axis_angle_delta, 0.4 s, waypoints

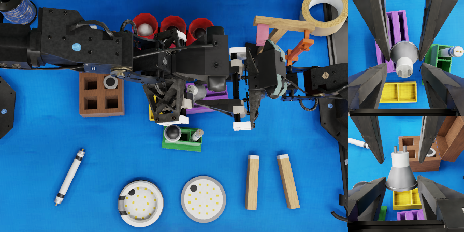R 4 -54 177, 0 96 -28, 100 0 0, 32. L 4 -34 202, 1 -52 -86, -100 -1 0, 34. Camera -145 21 757, 17 -4 -98, -1 -100 4

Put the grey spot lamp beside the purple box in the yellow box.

right position: 0.0 0.0 0.1; rotation: -0.85 -0.33 0.41 0.3; gripper: 2.5
left position: 0.0 -0.4 0.2; rotation: -0.81 -0.19 -0.55 1.0; gripper: 3.5
